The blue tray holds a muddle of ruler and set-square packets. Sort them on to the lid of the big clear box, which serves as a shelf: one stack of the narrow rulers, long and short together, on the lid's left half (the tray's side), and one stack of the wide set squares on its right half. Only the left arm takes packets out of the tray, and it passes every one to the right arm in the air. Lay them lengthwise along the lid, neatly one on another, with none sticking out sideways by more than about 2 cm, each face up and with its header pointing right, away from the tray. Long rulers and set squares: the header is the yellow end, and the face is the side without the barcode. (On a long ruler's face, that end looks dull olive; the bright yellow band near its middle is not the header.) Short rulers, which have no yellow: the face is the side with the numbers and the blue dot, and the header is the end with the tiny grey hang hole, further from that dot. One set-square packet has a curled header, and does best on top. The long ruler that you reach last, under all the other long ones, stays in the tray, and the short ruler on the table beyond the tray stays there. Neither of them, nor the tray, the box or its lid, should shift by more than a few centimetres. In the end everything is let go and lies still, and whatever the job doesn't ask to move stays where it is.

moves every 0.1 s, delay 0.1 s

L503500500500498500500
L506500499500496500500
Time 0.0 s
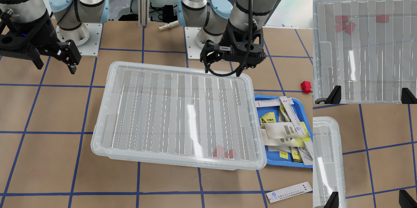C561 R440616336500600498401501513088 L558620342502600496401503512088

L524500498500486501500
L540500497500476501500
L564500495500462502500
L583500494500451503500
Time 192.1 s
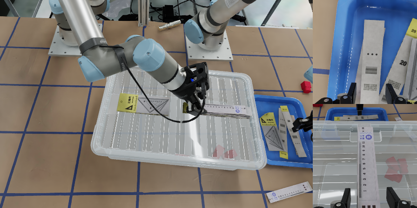C561 R554656335566575495493500400056 L669698331501600498400501495047

L499505501
L499504501
L499503500
hold
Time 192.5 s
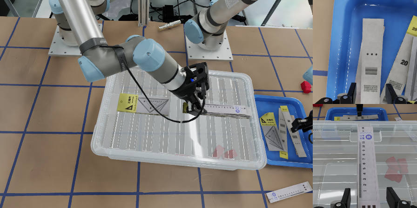C561 R554656335566575495493500400056 L669699332501600499400501496047

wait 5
R500497500 L500501500
R500496500 L500503500
R499489500 L500508500
R499481500 L500513500500500499500
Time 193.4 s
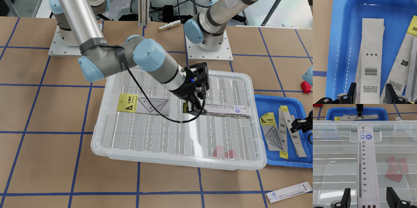C561 R554655335566575496493500400056 L669700331501600499400501496047

R495474500 L500518501
R492469500 L499520501
R487466501 L499519501
R484465501 L499516501
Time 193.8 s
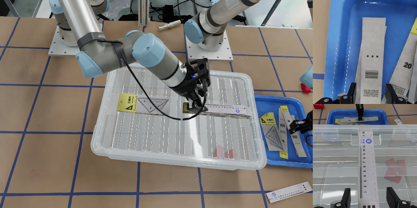C561 R553650335566575496493500400056 L669704331502600499400502496047

R482465501 L499511501
R481466501 L499507501
R483472500 L499505501500500500489
R486478500 L499503501500500500489
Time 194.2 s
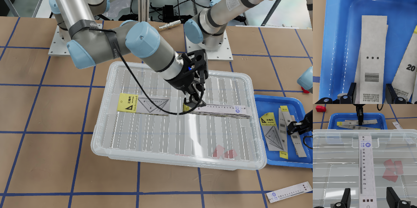C561 R548641335566575496493500400056 L669706331502600499400502496047

R490485500 L500502501500500500489
R494491500
R497494500 L500500500500500500484
R498496500 L500500500500500500487
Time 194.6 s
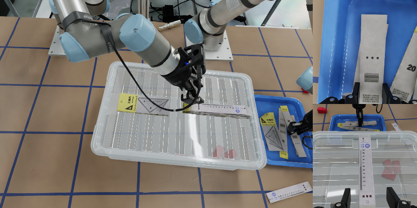C561 R547639335566575496493500400056 L669707331502600499400502496036

R499498500 L500500500500500500487
R499498499 L500500500500500500487
L500500500500500500489
L500500500500500500489
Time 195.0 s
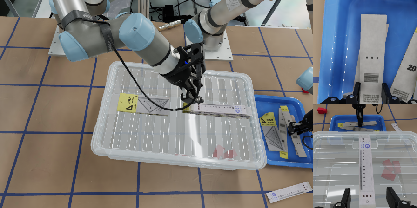C561 R546638335566575496493500400056 L669707331502600499400502496034

L500500500500500500489
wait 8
R500496501 L500497500
R500491501 L500494500
R500472501 L500479500
R500453501 L500464500
R502434502503504499500 L500438499500499501490
R503420503506507498500 L500418499500498502490
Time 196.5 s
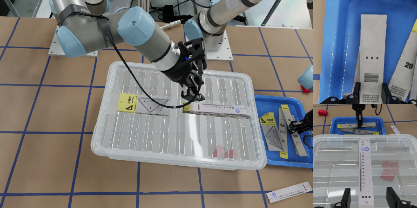C561 R546631335566575496493500400056 L669702332501600500400501496034

R506411505515516496500 L490402501500488510490
R508406507523523494500 L480391503501478517490
R510404509535534491500 L456385508505463529490
R512404510544543489500 L435381512509451538490
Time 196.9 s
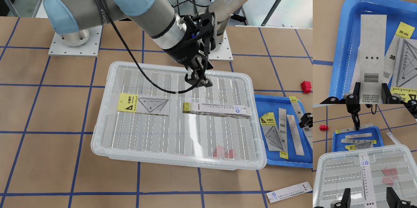C561 R548607336569572496475519405056 L664676332488599500403488479034

R513416511553550488500 L414379516517444545490
R514428512560554487500 L400377518523439550490
R515450512565555487500 L392376520532440552490
R515467512568555487500 L387375520539442553490
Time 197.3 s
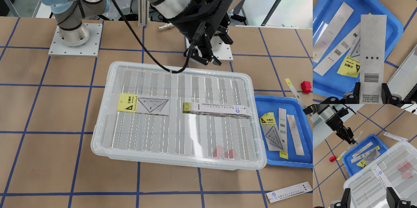C561 R551590338574567497448555435056 L645652336454589501429464439034

R516481512571555487500 L386382520546447553490
R516489512574555487500 L385389520551452553490
R516495513577554487500 L387411520549462547490
R516497513580554487500 L388430520546470541490
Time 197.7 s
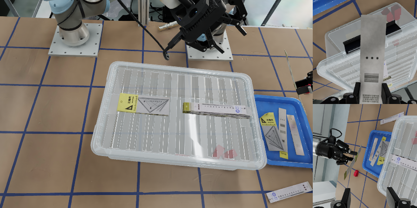C561 R554586341580560499440580496056 L617625341419558501480473406034

R517498514584553487500 L398454518534480530490
R517498514587553487500 L407472517523488520490
R517499514588551488500 L429484513513493511490
R517499514589549488500 L449492510507497505490
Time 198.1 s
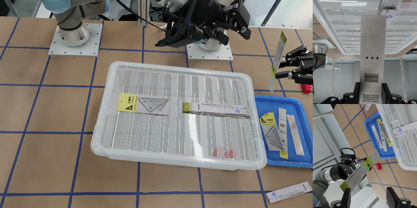C561 R558585343585552500460565564056 L591614346407536500500498400034

R515499512582543489500 L468495506503498502490
R514500511576538491500 L482497504
R511502509562530492500 L491498502
R509503507547522494500 L495498501
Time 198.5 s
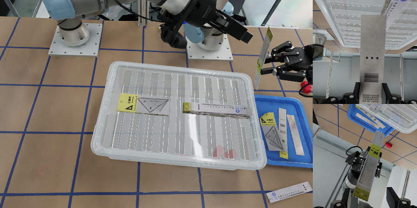C561 R560584346589545501488521597056 L585614347406535500501501400034

R506503505531514496500 L498499500
R504503503518508498500
R502503501509504499500
R501503501505501500500
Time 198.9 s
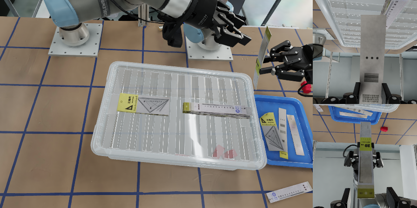C561 R561584346591542502497502600056 L585613347406535499501500400034

R501503500
R501503500
R500502500
hold
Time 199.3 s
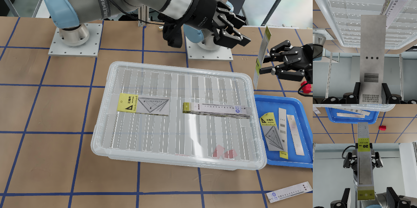C561 R562585347591542503498499600056 L585613347406535499501500400034

hold
hold
hold
R502501499
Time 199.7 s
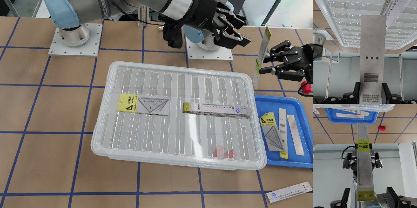C561 R562585347591542503497499600056 L585613347406535499501500400034

R505504499
R513511499499501500500
R522517499
R530520500
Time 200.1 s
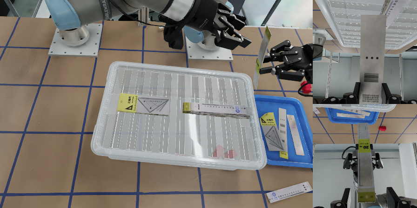C561 R564587346591542502497500600056 L585613347406535499501500400034

R535521500
R538521500
R539520501
R533516501
